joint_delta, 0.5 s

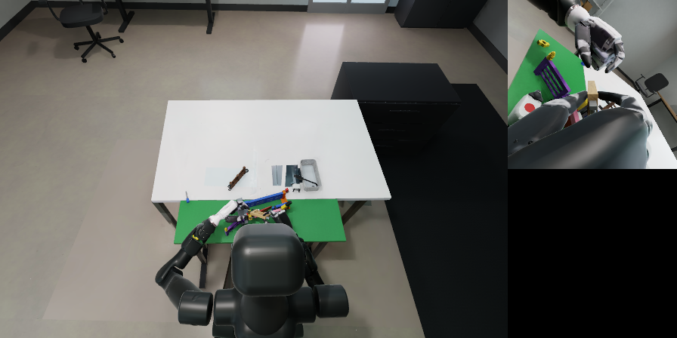R joints -5 -10 20 -22 -34 -3 -1, 374 -31 160, 38 91 -18, 69 -15 71, 11, tips 3 95 165, 2 128 183, -10 96 122, -27 101 119, -48 106 117. L joints -26 34 -30 -12 -9 0 -10, 399 38 164, -11 -94 -32, 84 -26 48, 26, tips -4 102 164, -3 148 172, 7 110 114, 24 113 115, 42 111 114. Camera -88 40 1249, 56 -3 -83, -4 -100 1

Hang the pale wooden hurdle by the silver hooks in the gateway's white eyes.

R512520478518624508517489 L501484494497511508506499
